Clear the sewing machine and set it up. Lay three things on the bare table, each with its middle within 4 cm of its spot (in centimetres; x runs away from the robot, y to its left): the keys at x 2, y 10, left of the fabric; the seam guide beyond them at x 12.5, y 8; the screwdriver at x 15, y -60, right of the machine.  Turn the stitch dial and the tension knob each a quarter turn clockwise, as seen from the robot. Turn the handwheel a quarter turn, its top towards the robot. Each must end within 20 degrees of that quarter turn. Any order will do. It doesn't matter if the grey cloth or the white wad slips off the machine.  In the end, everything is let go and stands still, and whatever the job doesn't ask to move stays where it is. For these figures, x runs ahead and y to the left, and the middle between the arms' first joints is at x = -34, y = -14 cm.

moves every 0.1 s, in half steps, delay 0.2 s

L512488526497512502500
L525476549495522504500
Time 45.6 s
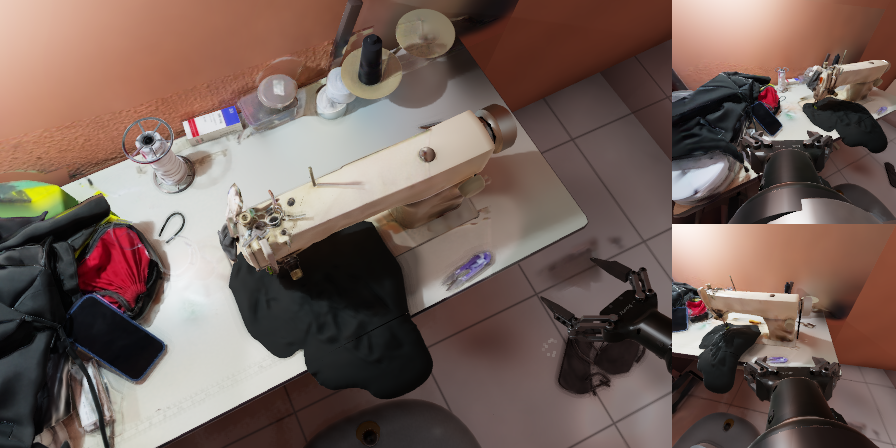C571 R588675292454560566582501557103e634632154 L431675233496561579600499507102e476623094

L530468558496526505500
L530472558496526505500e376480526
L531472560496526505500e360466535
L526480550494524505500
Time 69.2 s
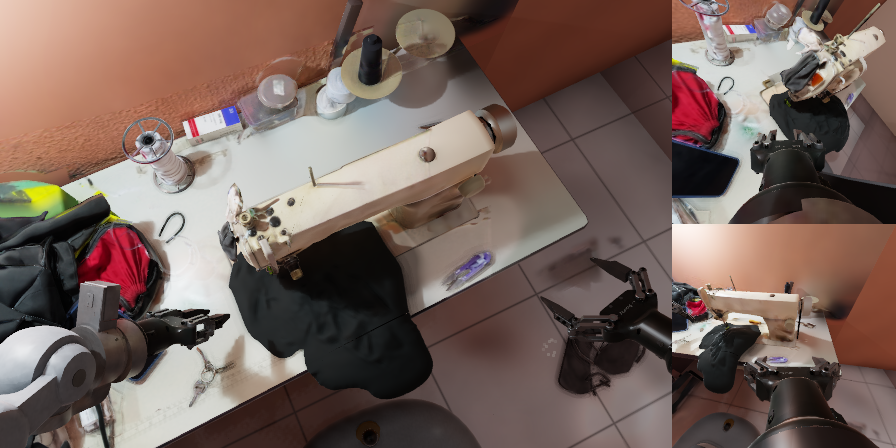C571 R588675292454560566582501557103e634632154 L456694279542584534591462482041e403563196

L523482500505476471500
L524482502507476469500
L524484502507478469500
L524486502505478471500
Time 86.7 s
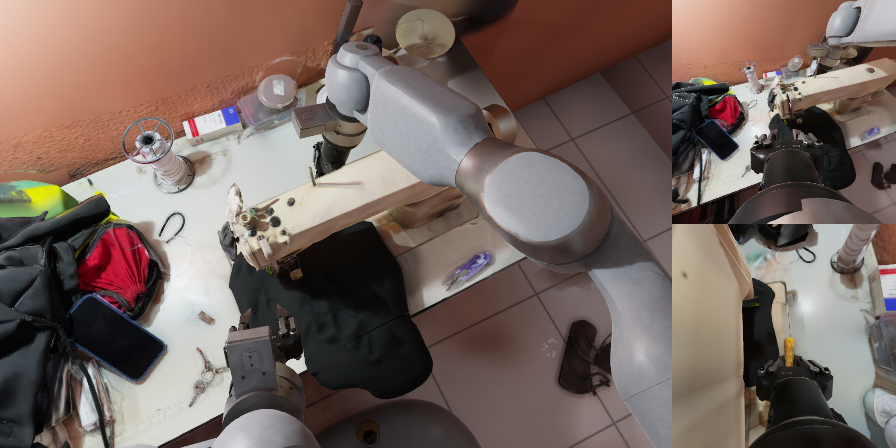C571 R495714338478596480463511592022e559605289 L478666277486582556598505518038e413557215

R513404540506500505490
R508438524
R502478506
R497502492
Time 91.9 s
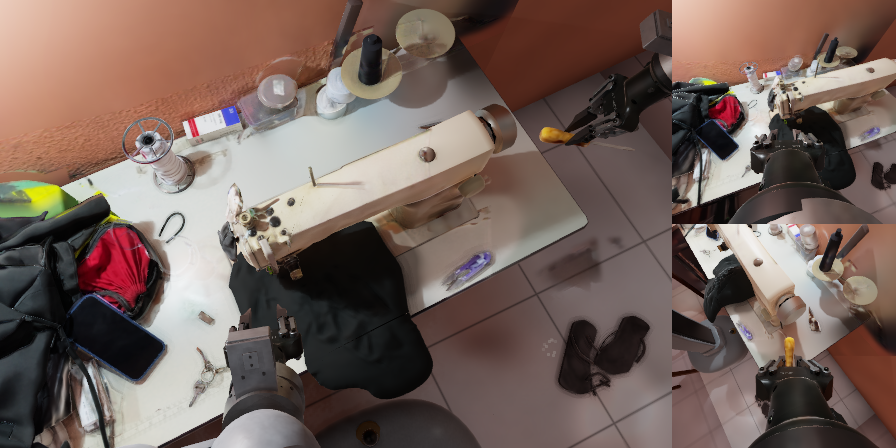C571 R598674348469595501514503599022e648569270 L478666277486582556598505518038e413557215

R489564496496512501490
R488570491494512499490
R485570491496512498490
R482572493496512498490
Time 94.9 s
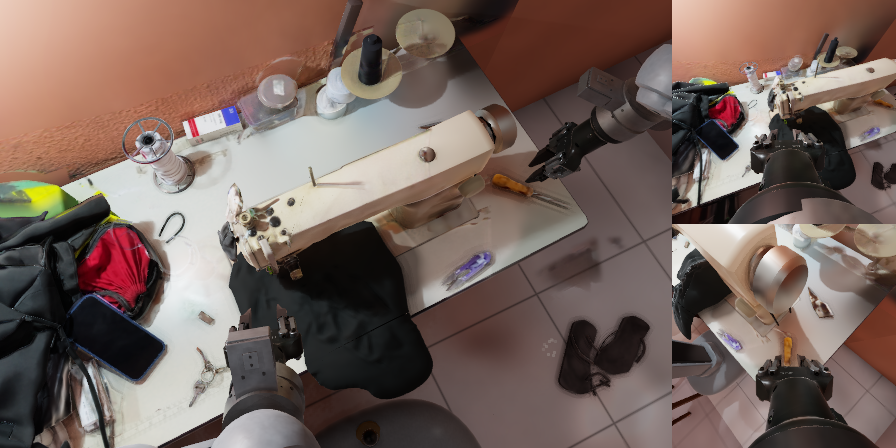C571 R593702346470595500534511593035e640578278 L478666277486582556598505518038e413557215

R485464519515468491540
R482464519515468491538
R485466517513468490526
R483464518513468490515
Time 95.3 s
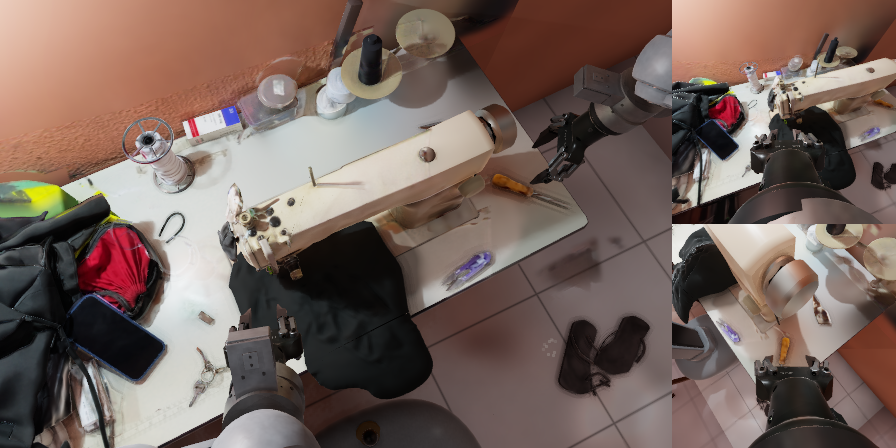C571 R593697348476597503518501598081e639574279 L478666277486582556598505518038e413557215

R483464518514468489500
R485466517514466489500
R482468516515466491500
R482468516514468492500
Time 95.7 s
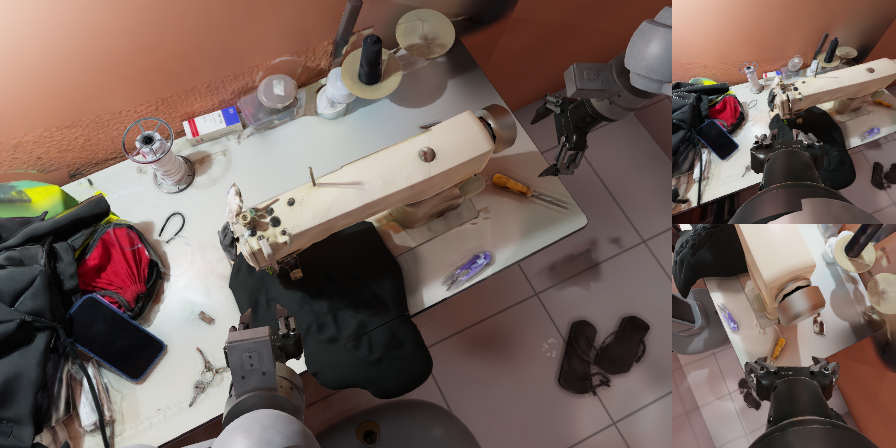C571 R592691352483598508494491599101e637569279 L478666277486582556598505518038e413557215

R483472513513468490500
R483472513514468489500
R454456516513472490500
R428440521509476493500
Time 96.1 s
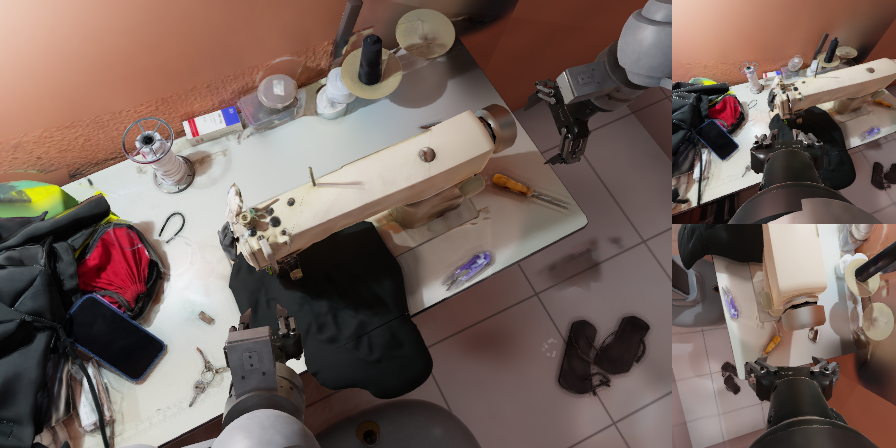C571 R590685355488598515471482594101e635564279 L478666277486582556598505518038e413557215

R426454509508484497500
R448480495503494500500
R467498483
R469496489
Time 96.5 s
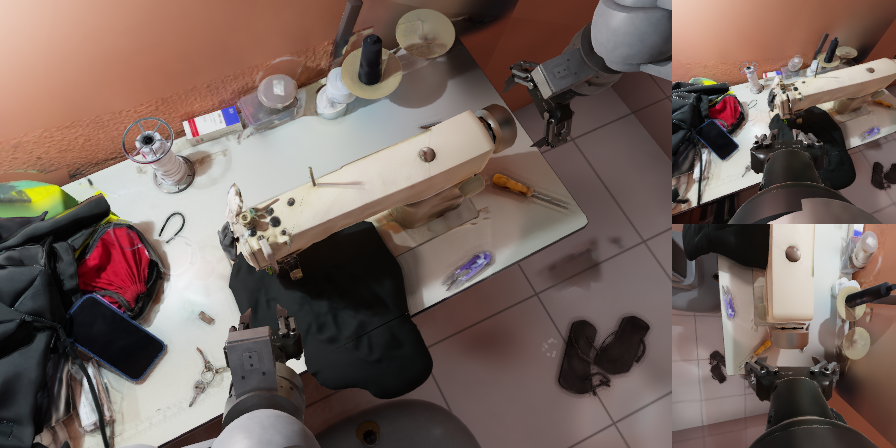C571 R579677358490598519458478588101e631559281 L478666277486582556598505518038e413557215

R473496491
R477496493
R479498493
R481498495
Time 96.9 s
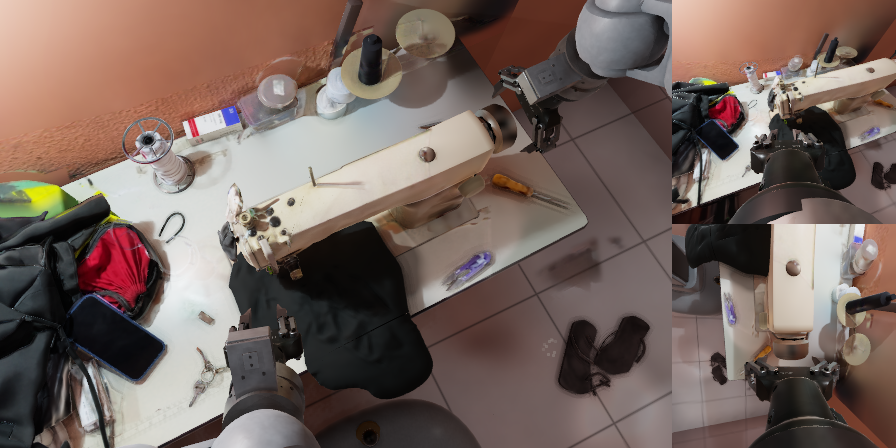C571 R575677356490598519458479588101e629558281 L478666277486582556598505518038e413557215

R482496496
R485498497
R486498495
R486498495
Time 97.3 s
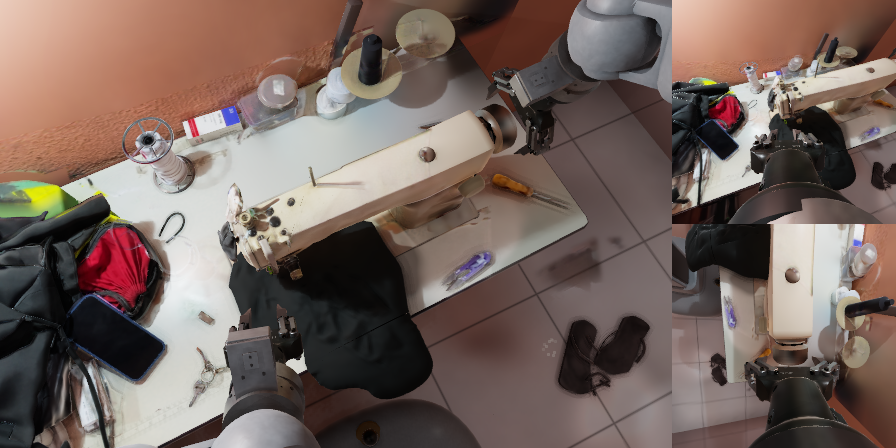C571 R572676355490598519458479588101e629558282 L478666277486582556598505518038e413557215

R488498497500498500460
R492498499502498499460
R494498499501498502460e504506499
R496500498500500500460e506506498
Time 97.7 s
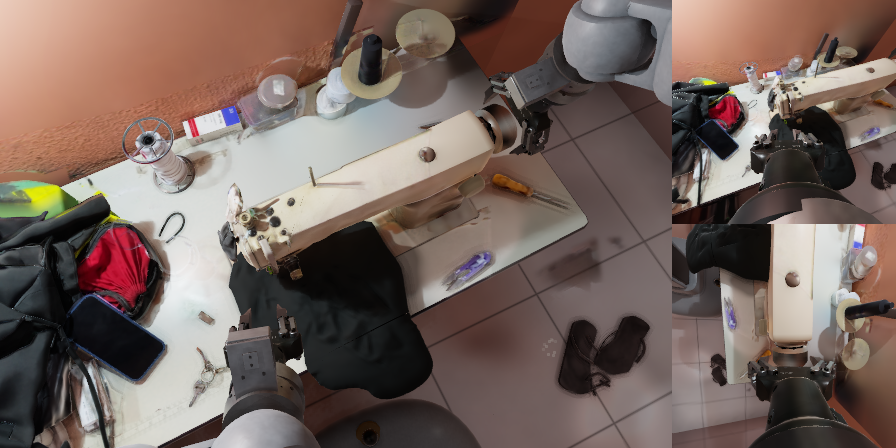C571 R571676354490598519457479588085e628558282 L478666277486582556598505518038e413557215

R497500500500500500460
R497500500500498500460
hold
hold
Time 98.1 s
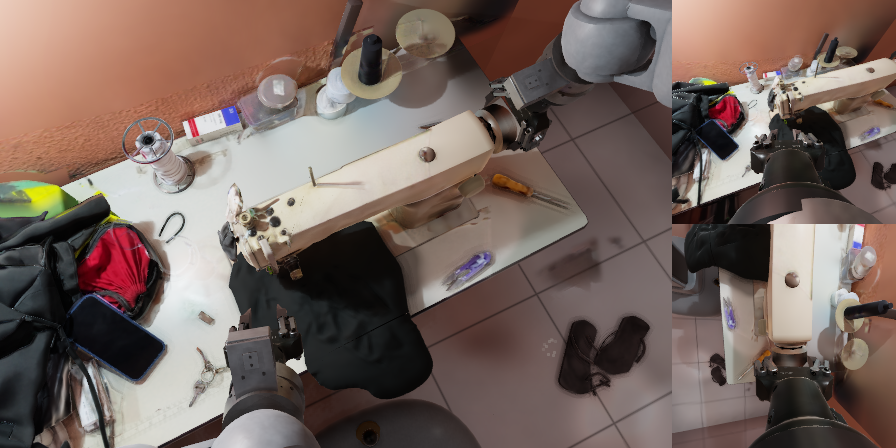C571 R571676354490598519457478588077e629558282 L478666277486582556598505518038e413557215

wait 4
R497498500504500502490
R500498500508500504490
R498498501513500507490
R498498501519500511490
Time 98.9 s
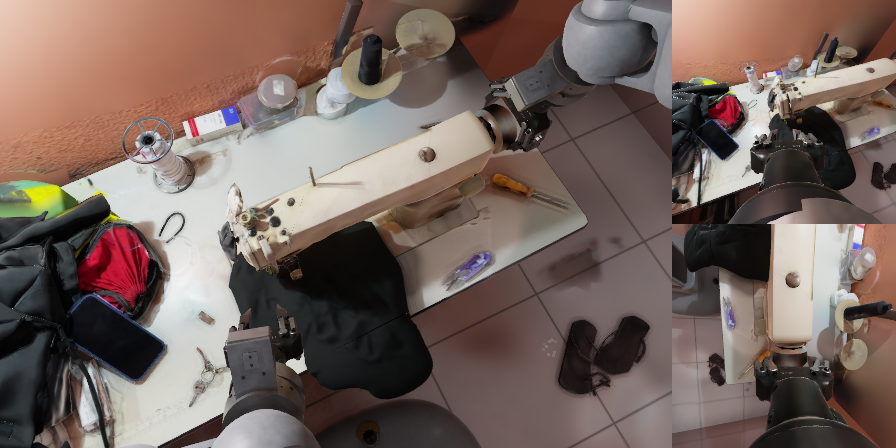C571 R571676354489597521457477587077e630559281 L478666277486582556598505518038e413557215

R498498501524500512490
R498498501524500512490
R498498501524500512490
R498496501524500512490
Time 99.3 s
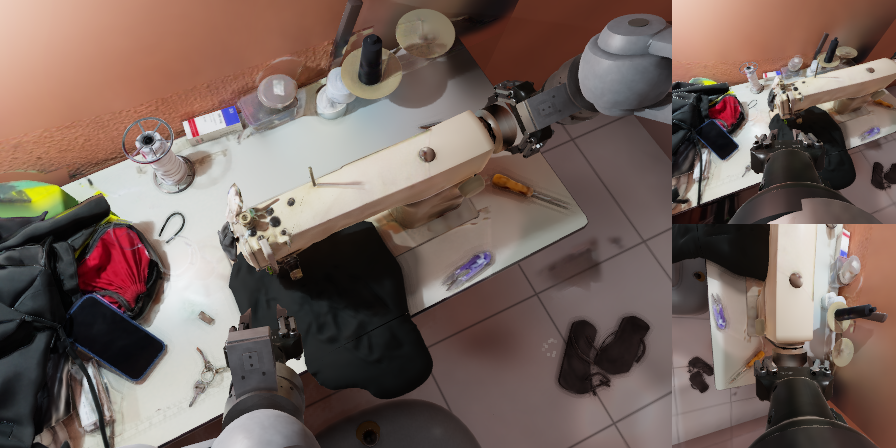C571 R571676355483593533459462583077e638561276 L478666277486582556598505518038e413557215

R498496501523500513490
R500496503523500513490
R500496503524500512490
R500496503524502512490
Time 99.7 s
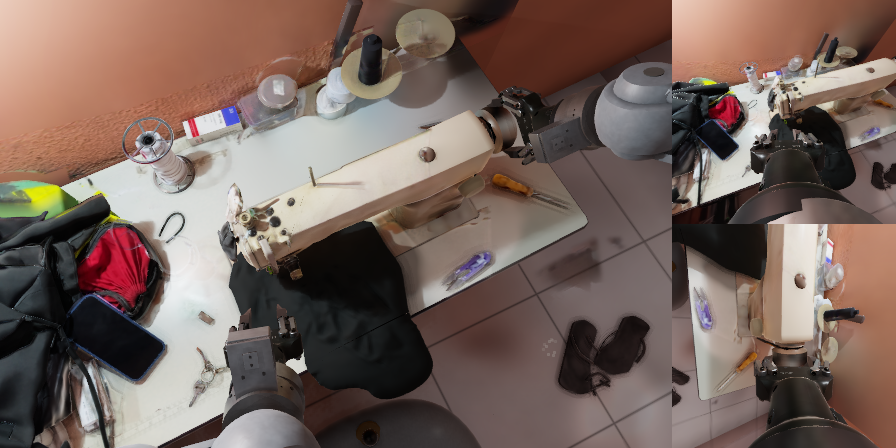C571 R570676355475584548462446575077e647565270 L478666277486582556598505518038e413557215

R500496503524502512490
R500496503524500512490
R500496503524500512490
R500494503524502512490
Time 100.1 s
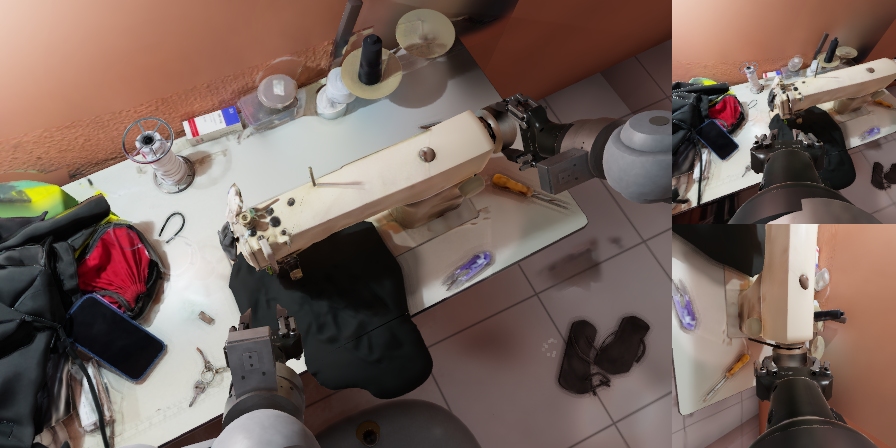C571 R570676356470574560467433566077e652569266 L478666277486582556598505518038e413557215

R500494503524502512490
R500494503523500513490
R500494503524500514490
R500494503525500513490
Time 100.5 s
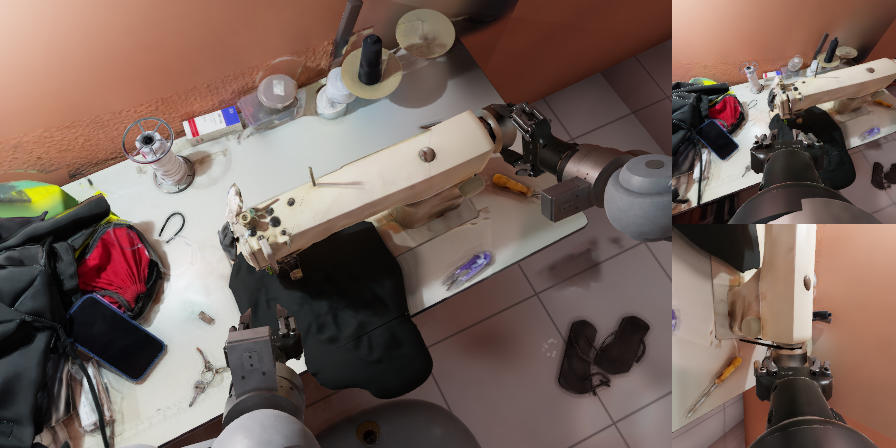C571 R570676356464561571473420554077e656574262 L478666277486582556598505518038e413557215

R500494503524502512490
R501494502524502512490
R500494503524500512490
R500494503524500512490
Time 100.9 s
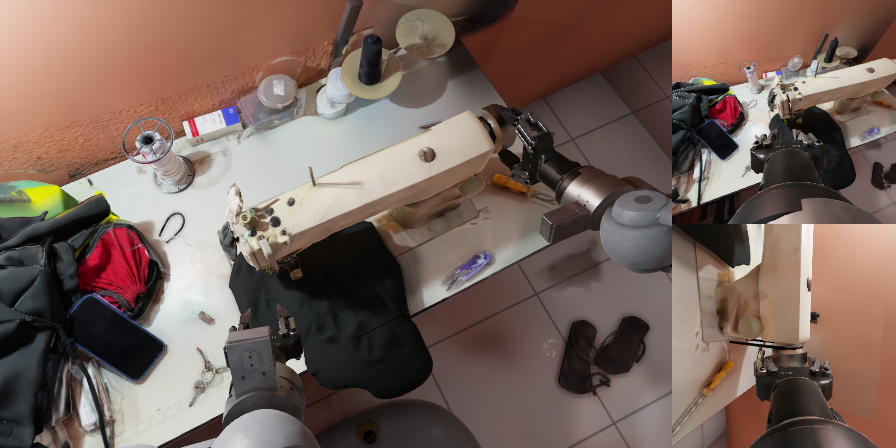C571 R569676356459542581482409538077e657579262 L478666277486582556598505518038e413557215

R501492502524500512490
R501492502524500512490
R501492502524502512490e469518535
R501492502524502512490e462518542
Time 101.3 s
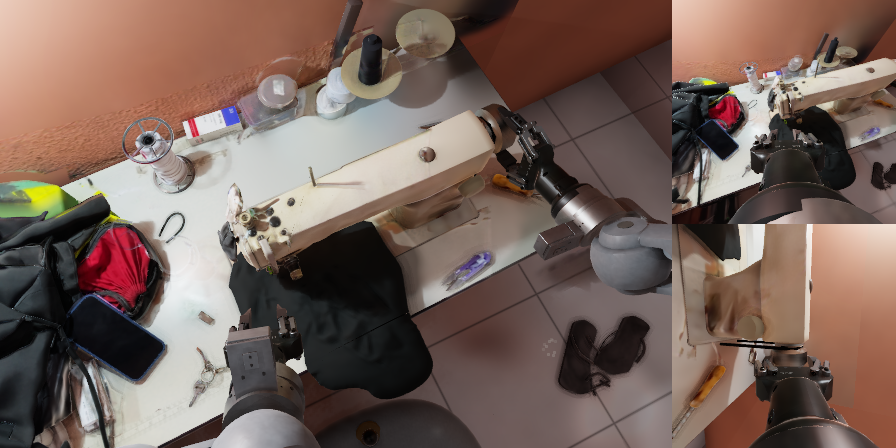C571 R569675357455525586489403523077e654584266 L478666277486582556598505518038e413557215

R500492503526500510490
R500492503526500510490
R500492503526500510490
R501490502526500510490e451534538
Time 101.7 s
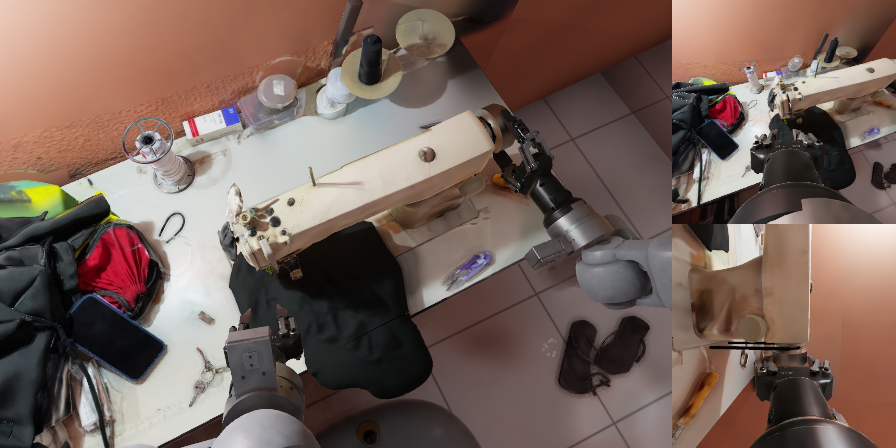C571 R569675357455507589498400507077e647590273 L478666277486582556598505518038e413557215

R501490502526500510490e447532539
R500490503525498509490
R500492503519500505490
R500492503515500503490
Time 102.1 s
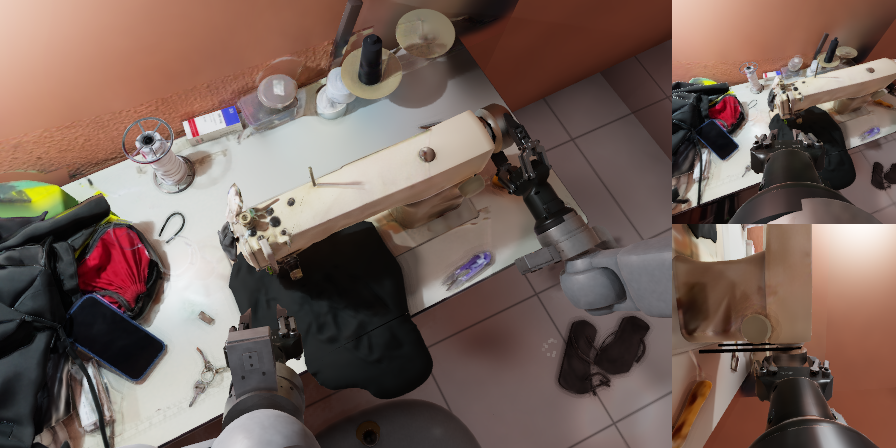C571 R569674357455491589506400493077e640596278 L478666277486582556598505518038e413557215

R498492501510500500490
R498492501507500499490
R500492503
R500492503
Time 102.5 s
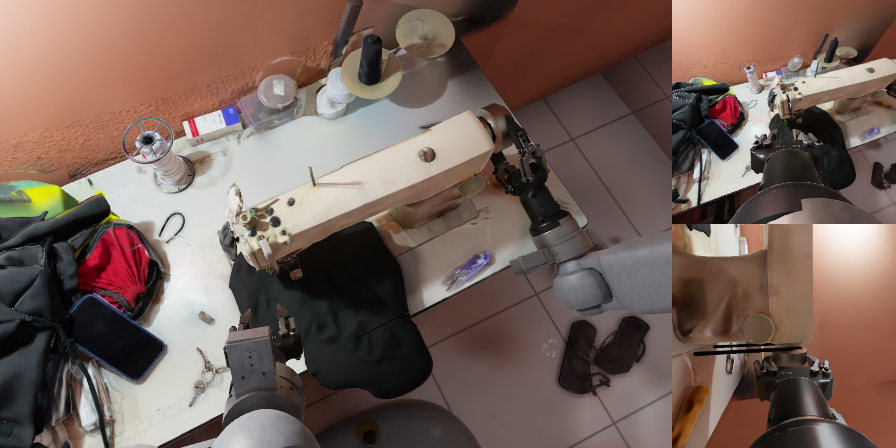C571 R569674357455482588510402485077e632599283 L478666277486582556598505518038e413557215

R500492503
R500492503
R501492502
R501492502
R501492502
R501492502503500500526
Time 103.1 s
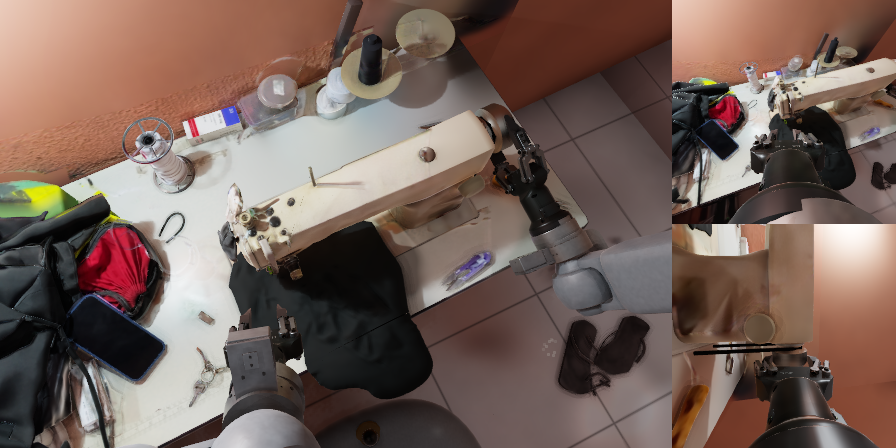C571 R569674357455482588509402484077e631599283 L478666277486582556598505518038e413557215

R501492502503500500526
R501494502501500502523
R504510499496502501508
R506516498
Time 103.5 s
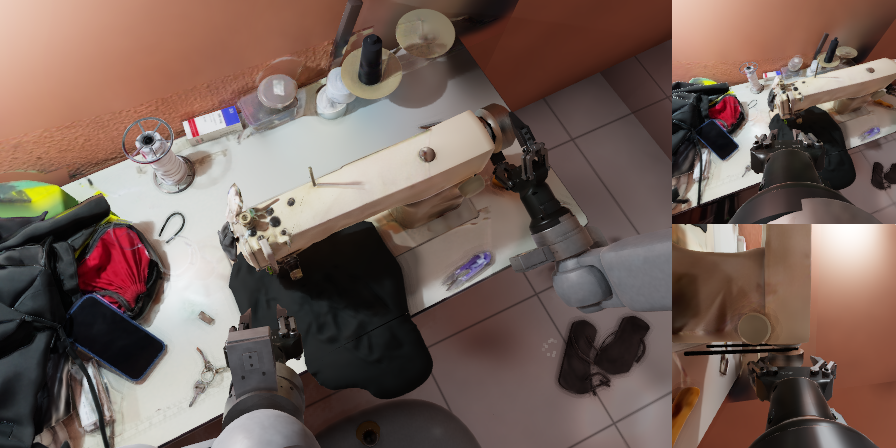C571 R569672358455480587509402482094e632599283 L478666277486582556598505518038e413557215

R505514496
R505510496
R503508498
R510502480483502498500
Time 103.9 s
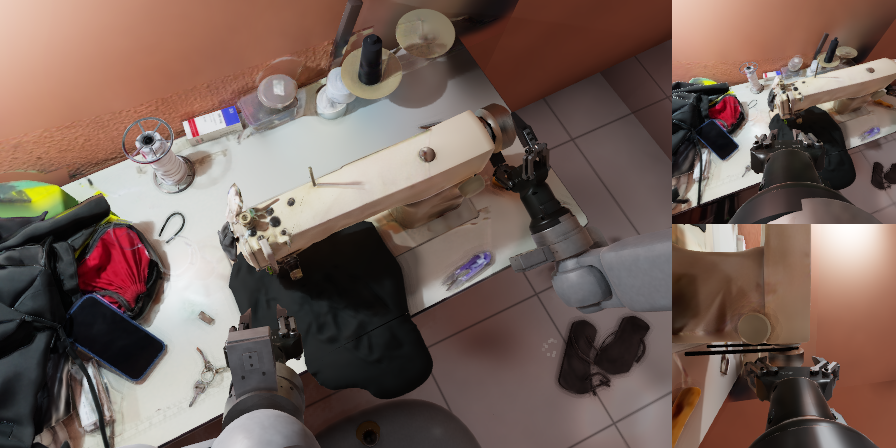C571 R569672358455480587510402483101e632598283 L478666277486582556598505518038e413557215

R519496462468506495500
R523484452462508497500
R518482451463506498500
R513484452463506498500
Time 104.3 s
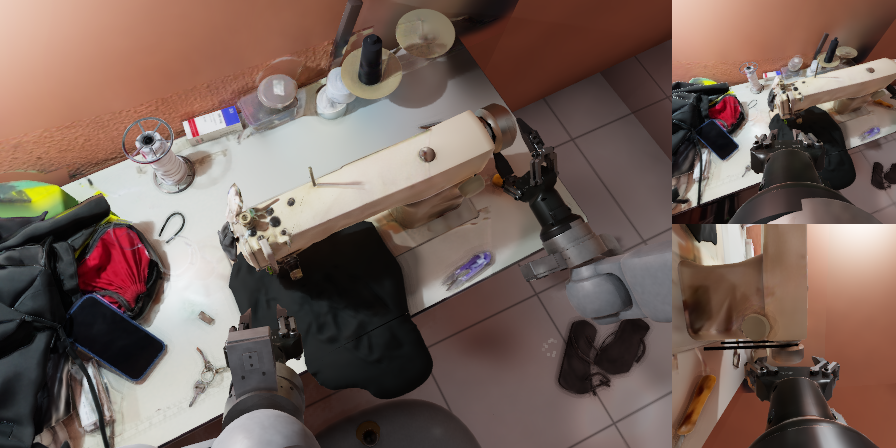C571 R572673353458496591506400498101e639591279 L478666277486582556598505518038e413557215

R510486454462506497500e569438429
R501488459469512506500e555468440
R500488464477518516500
R490500465479520522500
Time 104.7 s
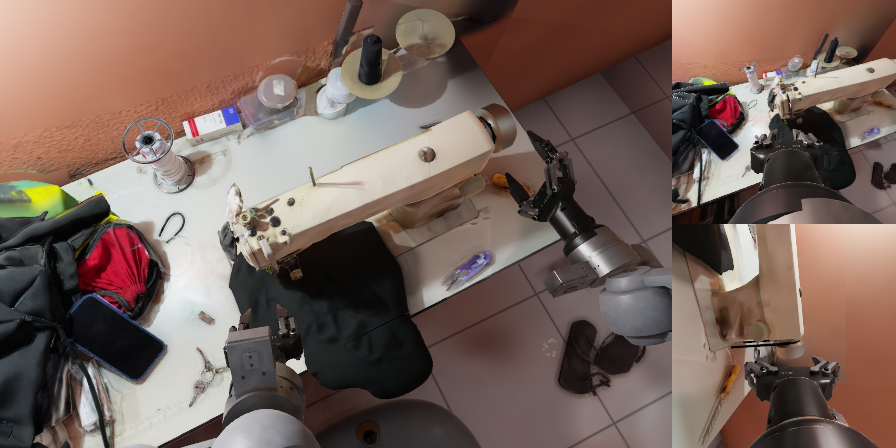C571 R576673343463522590504403525101e651578269 L478666277486582556598505518038e413557215

R491500469484524525500
R484506467484524525500
R481514466481522525500
R474512470482522526500
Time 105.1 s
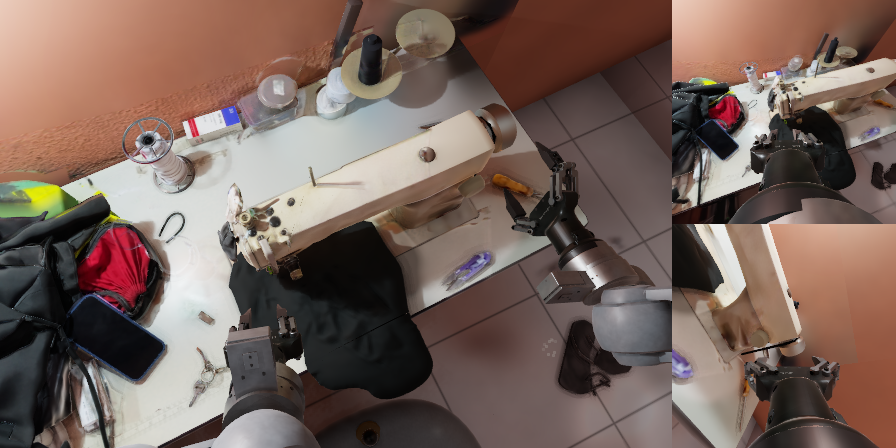C571 R576673337475531592524410537101e654579265 L478666277486582556598505518038e413557215

R474512472484522525500
R469514473484522525460
R469516476484522525461
R465516481484522525469e458508540
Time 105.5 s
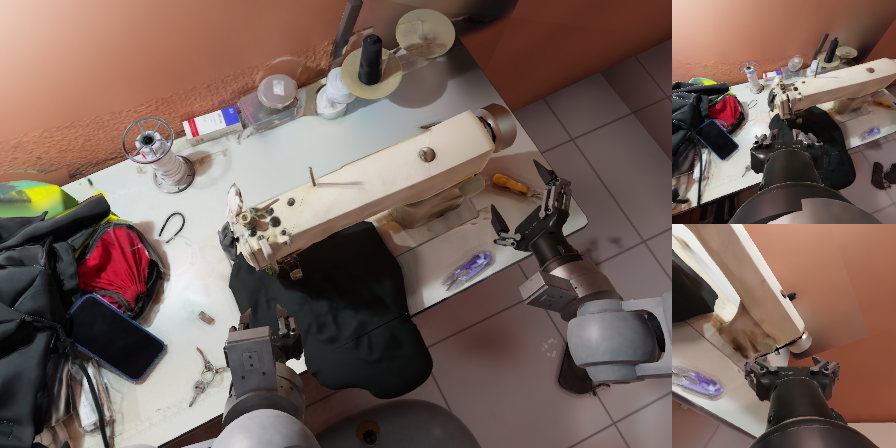C571 R573676331485539591547422541097e651583268 L478666277486582556598505518038e413557215

R465518484481522525488e453504544
R463516491483520523500
R464514500486522524500
R475520514491514515500
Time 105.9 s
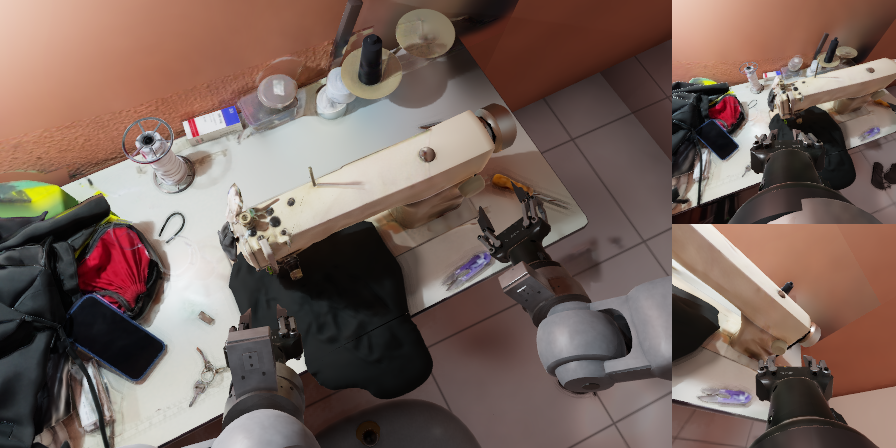C571 R568681327493549587567438541063e644586275 L478666277486582556598505518038e413557215

R482516526498504507500e460486531
R495516526e460478531
R494510525
R496510521500502500500
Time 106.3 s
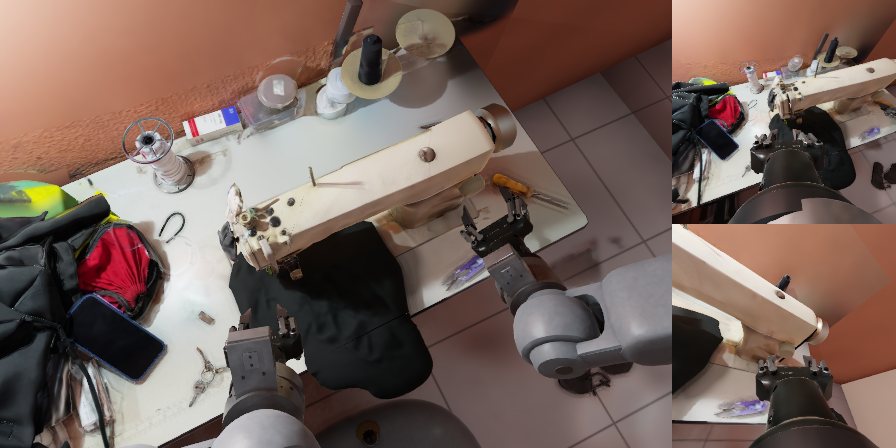C571 R563685329495554584576447538063e638586280 L478666277486582556598505518038e413557215

R497508515
R495506514e475486517
R496508511e471482518
R495502514
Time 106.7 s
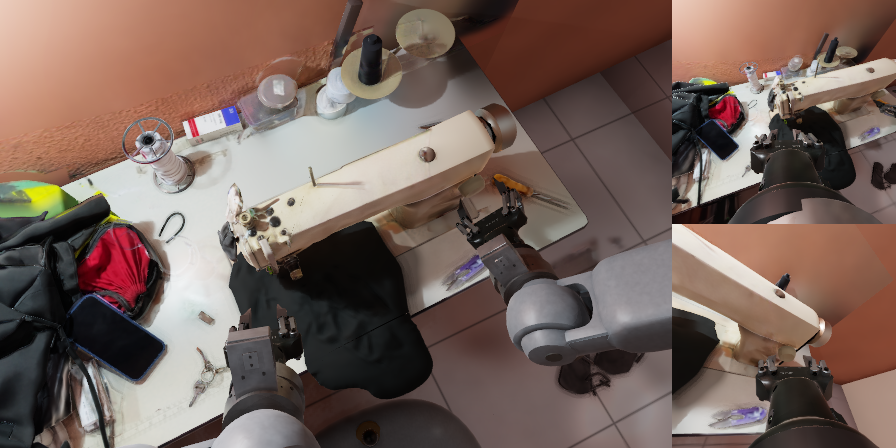C571 R563686333496554584576447538063e635585282 L478666277486582556598505518038e413557215

R497502512
R499504511
R499502508501500502460e485488509
R498500504500500500460e486488508
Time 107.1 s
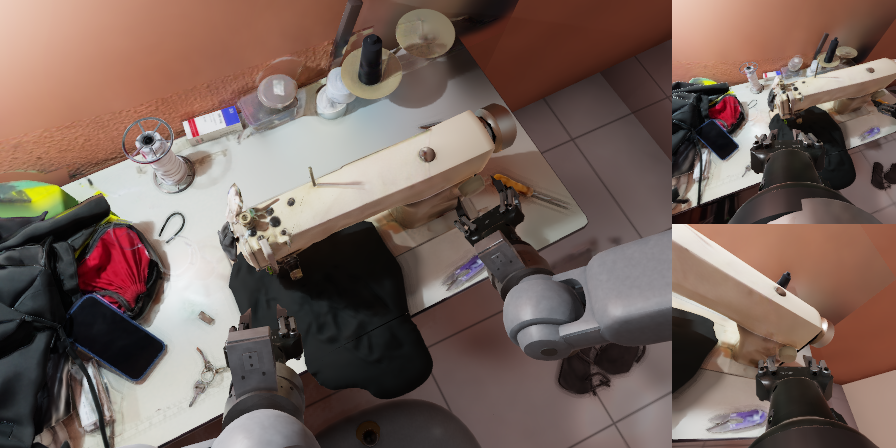C571 R562688335496554584576447538063e631583285 L478666277486582556598505518038e413557215

R498496504500500500460
R501494507502500499460
R501494507502500499460
R502494506502500499460
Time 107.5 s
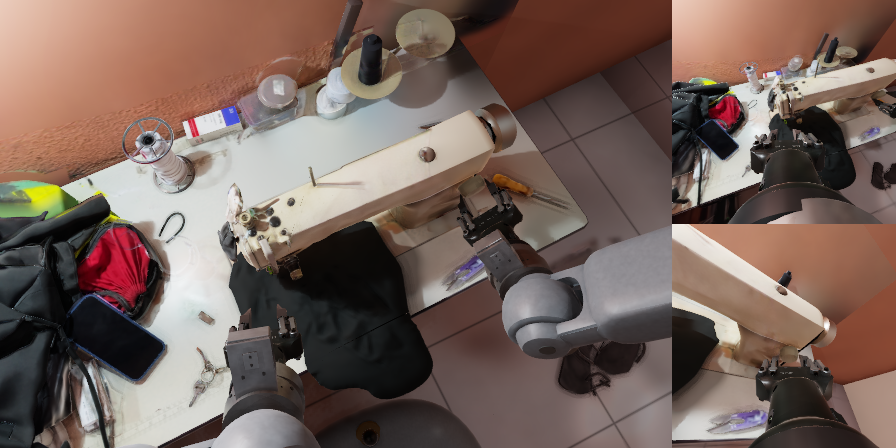C571 R562689334496555583576448538046e629582286 L478666277486582556598505518038e413557215

R502494506
R502494506
R501494504
R501496504
R501496504
R501494504
R501496504
R501496504
R499498506499502506490
R496500505497502510490
R496500505492502519490
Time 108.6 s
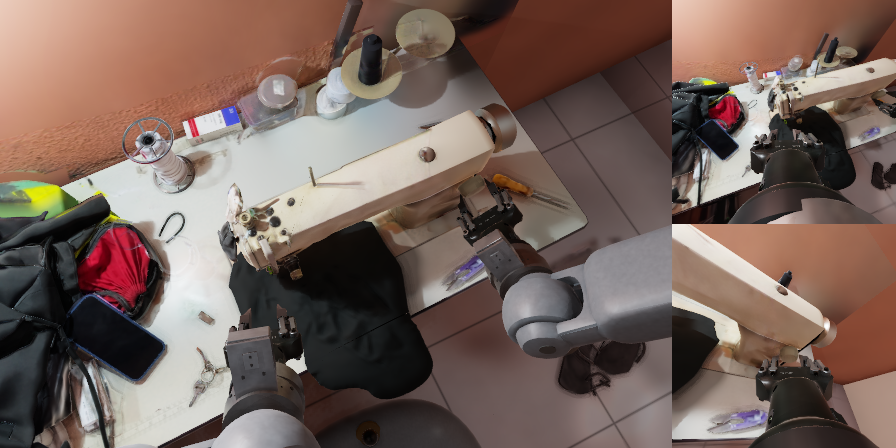C571 R562689334496555583576448539046e629582286 L478666277486582556598505518038e413557215

R496500505490500526490
R496500505486500528490e548482468
R495500504485500529490e547484463
R495500504485500529490
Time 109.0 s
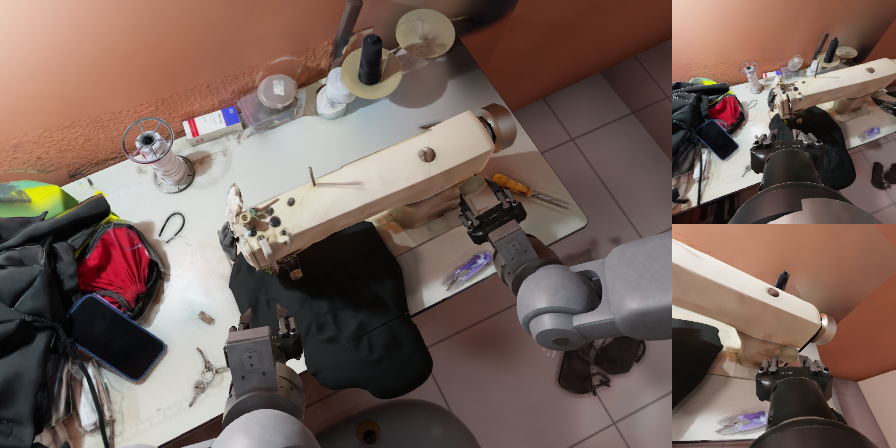C571 R562689335489559580583461540046e637580281 L478666277486582556598505518038e413557215

R495500504486498531490
R495500504486498531490
R495500504486500531490
R494500502486500528490
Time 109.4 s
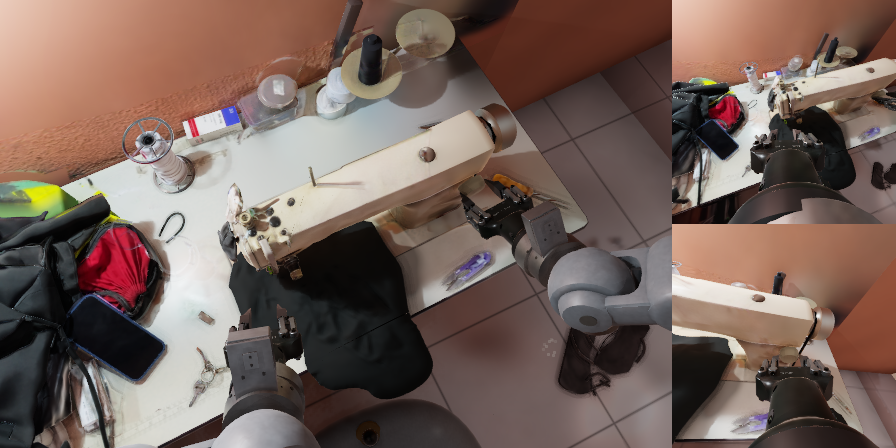C571 R562689335478563574588481543046e646578274 L478666277486582556598505518038e413557215

R494500502486498528490
R494500502485498529490
R496500501486500531490
R500500500500500500490
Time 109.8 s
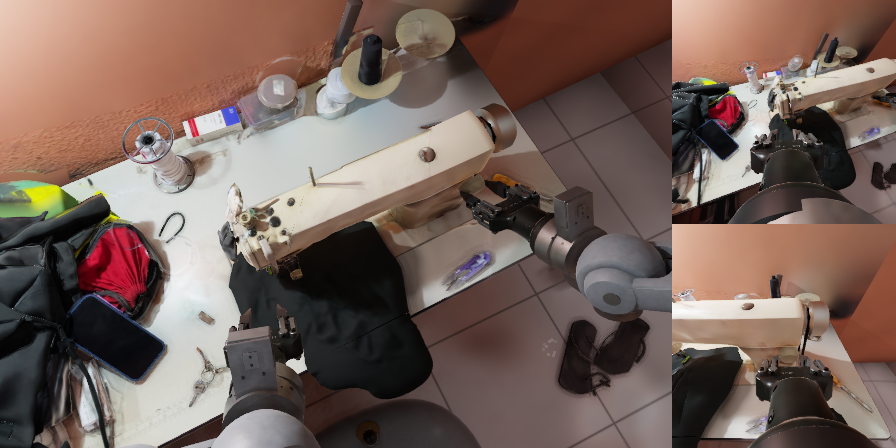C571 R562689335463565567590506544046e655579265 L478666277486582556598505518038e413557215

R500500500500500500490
R496500498
hold
hold
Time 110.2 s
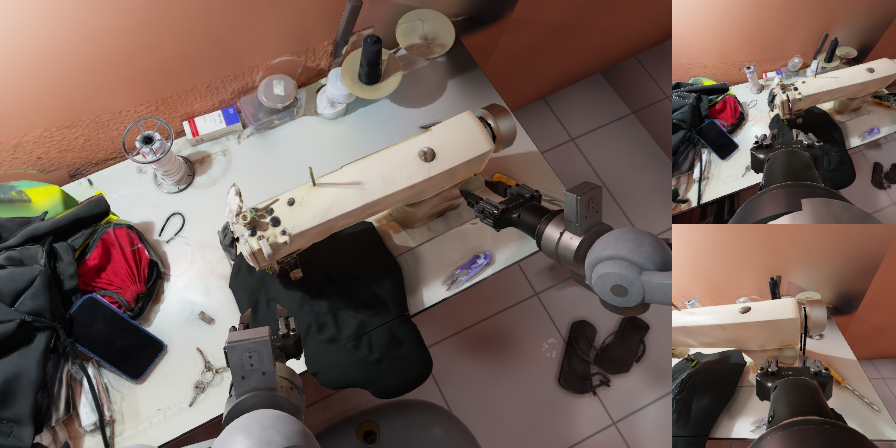C571 R562688335460564565589512543046e656579262 L478666277486582556598505518038e413557215

hold
R498500497498500507490
R498500497496500508490
R498500497493500513490
R498500497489500519490
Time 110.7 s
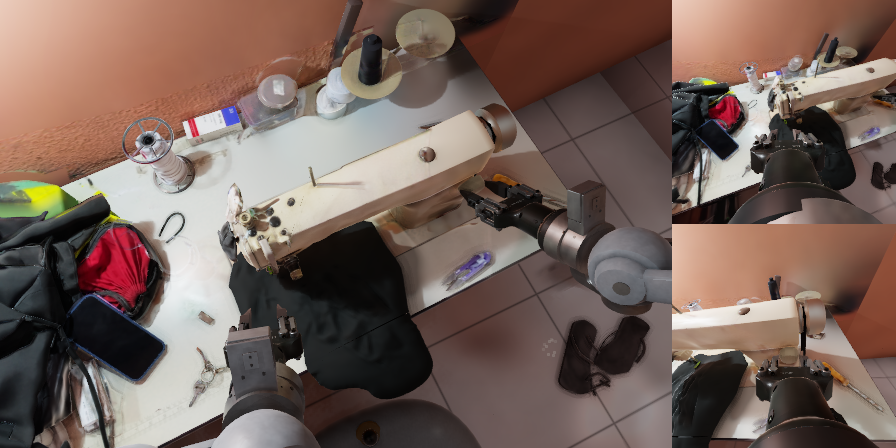C571 R562688335458564565589515543046e657580261 L478666277486582556598505518038e413557215

R498500497490500520490
R498500497490500520490
R496500498490500520490
R496500498490498520490
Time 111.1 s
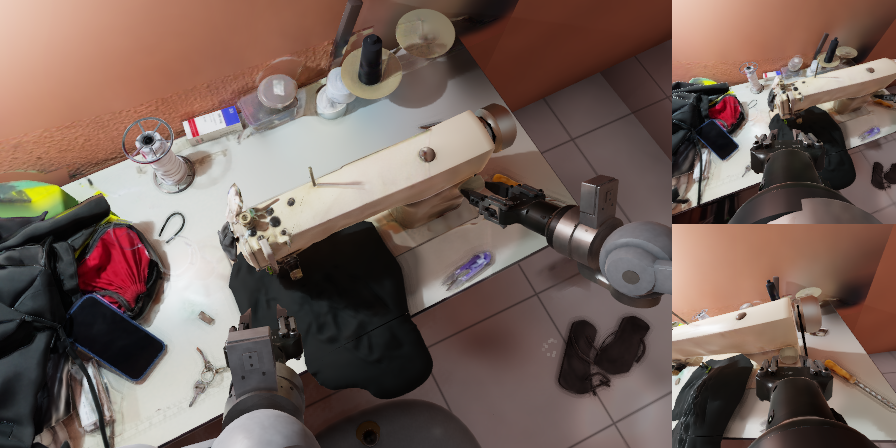C571 R561688335451562561587528541046e659581259 L478666277486582556598505518038e413557215

R495500496490498520490
R495500496491498517490
R495500496491498517490
R495500496490500520490
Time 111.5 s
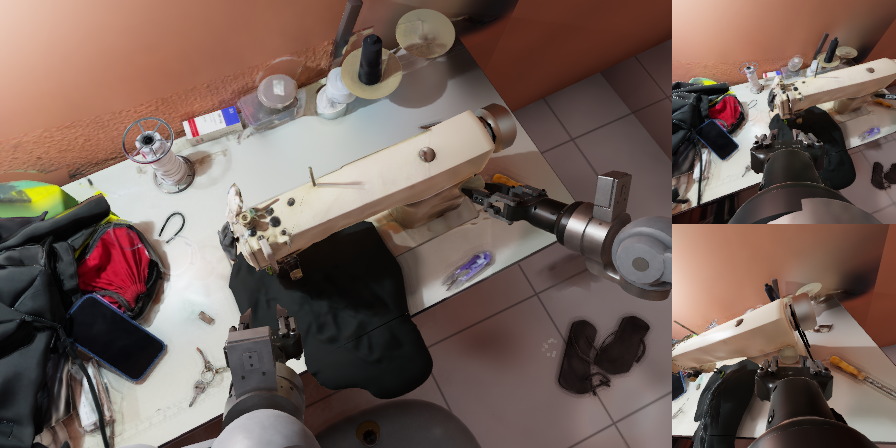C571 R561688335443559557582542539046e660582257 L478666277486582556598505518038e413557215

R495500496490500520490
R495500496490498520490
R495500496490498520490
R495500496490498520490
